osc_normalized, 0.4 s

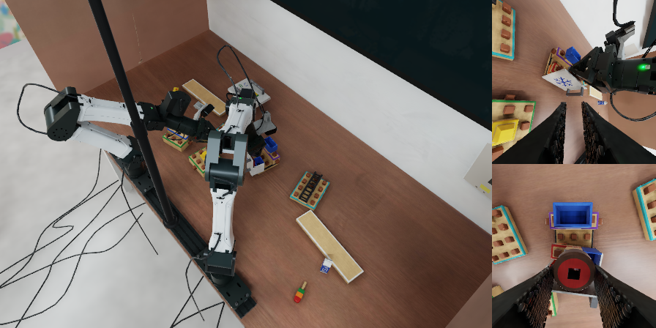R 354 12 109, 26 -2 -97, -16 -99 -2, 51. L 265 98 155, 63 -60 -49, 2 -62 79, 24. Camera -168 -549 1070, 38 44 -81, 76 -65 0

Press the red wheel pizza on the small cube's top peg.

[-0.002, -0.002, -0.002, 0.000, 0.000, 0.000, 0.76, 0.000, 0.000, 0.000, 0.000, 0.000, 0.000, 0.47]
